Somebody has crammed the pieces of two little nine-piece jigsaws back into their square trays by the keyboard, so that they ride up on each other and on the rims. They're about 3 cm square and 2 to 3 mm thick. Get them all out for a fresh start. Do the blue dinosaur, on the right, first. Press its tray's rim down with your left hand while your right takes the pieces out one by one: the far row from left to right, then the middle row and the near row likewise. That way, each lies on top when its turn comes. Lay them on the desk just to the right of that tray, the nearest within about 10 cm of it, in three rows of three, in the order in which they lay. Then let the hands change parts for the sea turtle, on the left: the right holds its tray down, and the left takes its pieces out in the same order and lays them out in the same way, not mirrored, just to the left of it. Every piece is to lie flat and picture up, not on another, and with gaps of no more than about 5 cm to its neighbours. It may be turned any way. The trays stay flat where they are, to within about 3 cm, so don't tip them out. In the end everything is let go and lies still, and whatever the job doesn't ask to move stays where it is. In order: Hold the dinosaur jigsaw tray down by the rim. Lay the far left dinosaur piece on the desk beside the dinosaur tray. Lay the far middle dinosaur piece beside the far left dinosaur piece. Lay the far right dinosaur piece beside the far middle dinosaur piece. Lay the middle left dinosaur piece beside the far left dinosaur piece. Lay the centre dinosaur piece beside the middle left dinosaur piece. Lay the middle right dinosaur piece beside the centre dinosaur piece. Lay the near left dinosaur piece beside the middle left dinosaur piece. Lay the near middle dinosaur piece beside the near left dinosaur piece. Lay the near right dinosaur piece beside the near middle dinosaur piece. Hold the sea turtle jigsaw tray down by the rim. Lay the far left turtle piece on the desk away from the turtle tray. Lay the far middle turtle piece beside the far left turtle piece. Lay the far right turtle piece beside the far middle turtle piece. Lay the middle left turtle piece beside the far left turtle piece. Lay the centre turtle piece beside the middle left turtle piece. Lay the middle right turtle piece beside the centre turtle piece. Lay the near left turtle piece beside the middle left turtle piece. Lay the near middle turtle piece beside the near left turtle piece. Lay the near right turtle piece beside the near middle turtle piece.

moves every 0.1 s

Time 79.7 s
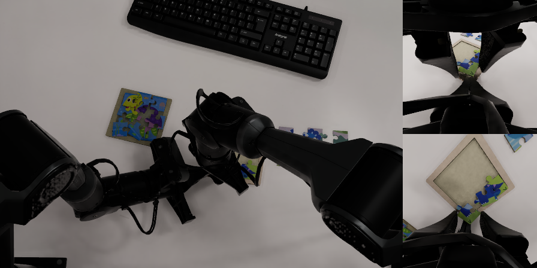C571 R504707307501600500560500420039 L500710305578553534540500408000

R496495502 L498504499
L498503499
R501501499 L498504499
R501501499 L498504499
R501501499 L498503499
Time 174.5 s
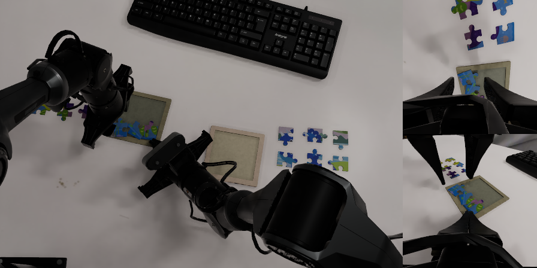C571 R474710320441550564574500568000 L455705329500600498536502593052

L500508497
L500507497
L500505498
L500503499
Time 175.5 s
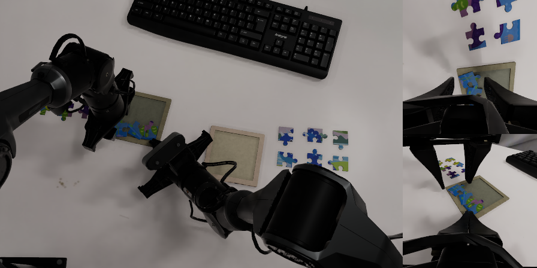C571 R474710320441550564574500568000 L455708328498600497538503593052

L500512499499502502500
L500511499
L499507499
L500504499
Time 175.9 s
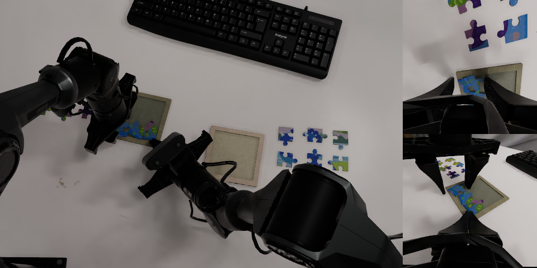C571 R474710320441550564574500568000 L455711327497600496539505592052

L500503499501500500495
L500503499500500500495
L500502499500500500495
L499502498499499500495
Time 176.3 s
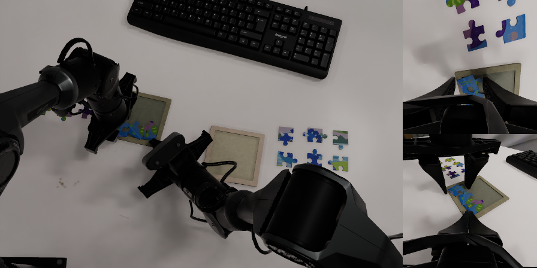C571 R474710320441550564574500568000 L455711328497600497540504592046

L499502497499499500495
L499502498500499500495
L499502498500499500495
L500502498500499500495
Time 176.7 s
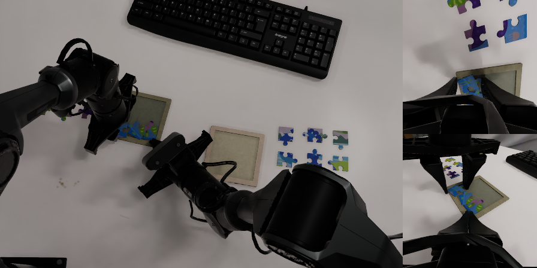C571 R474710320441550564574500568000 L455711327497600497540504592041

L500502499500500500495
L500502499500500500495
L500502500500500500495
L501496502500500500509
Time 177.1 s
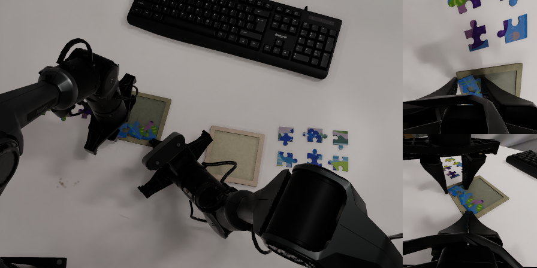C571 R474710320441550564574500568000 L455711327497600497540504592040

L502489504
L502486503
L502482504
L502484503
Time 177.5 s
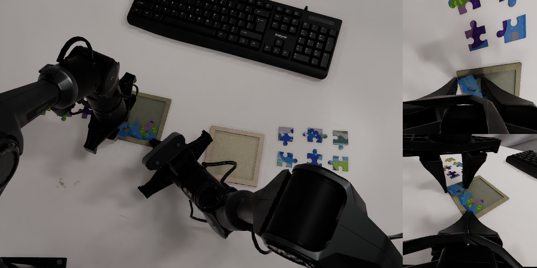C571 R474710320441550564574500568000 L455710327496600496540505592040

L502486504
L502487504
L502488505
L502488505
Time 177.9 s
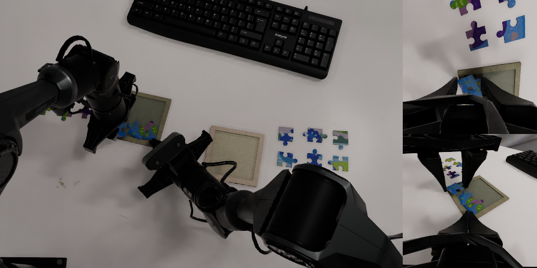C571 R474710320441550564574500568000 L455709327496600496540505592040

L502489505
L502491504
L501495502
L500498501
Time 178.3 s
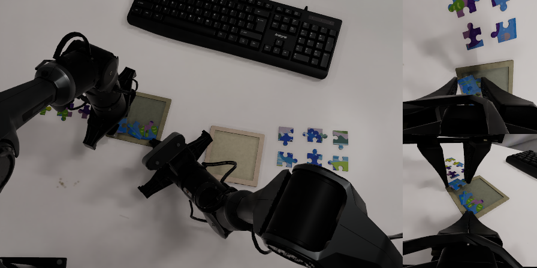C571 R474710320441550564574500568000 L455707328497600497540504592040

hold
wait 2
L486500499501501500500
L473500498
L461501497501503500500
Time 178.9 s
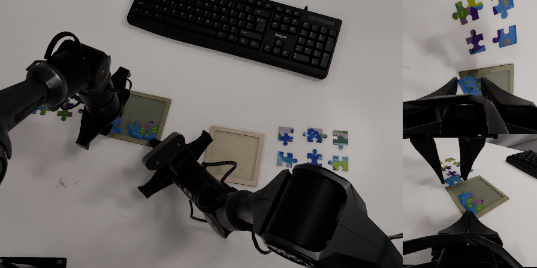C571 R474710320441550564574500568000 L451706328497600497540504591040

L455503497500504500500
L454503498501505500500
L454503498501505500500
L454503498501505500500
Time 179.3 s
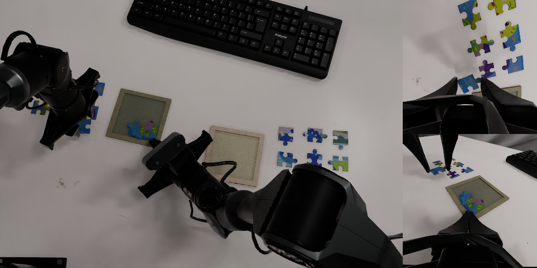C571 R474710320441550564574500568000 L436706327498600497544504590040

L454503497501505500500
L469503498501503500500
L470504498501503501500
L466505498501504501500
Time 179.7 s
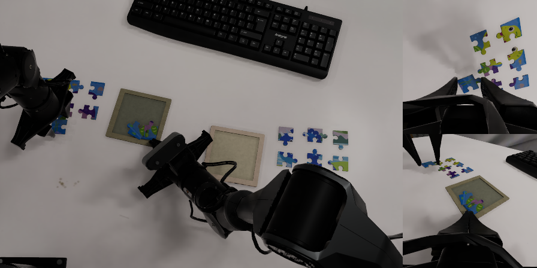C571 R474710320441550564574500568000 L425706327498600497547504588040

L458505497501505500500
L462510497501504500500
L471515497501503500500
L483518496
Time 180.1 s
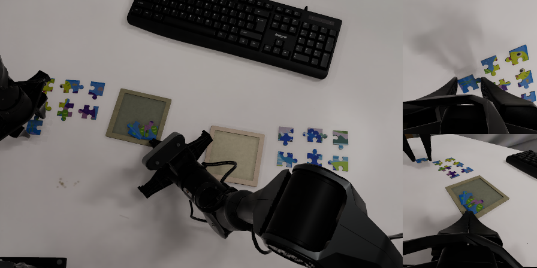C571 R474710320441550564574500568000 L413707327498600499550502586040

L489521494499502500500
L494518494
L497513495
L500506498499500500514
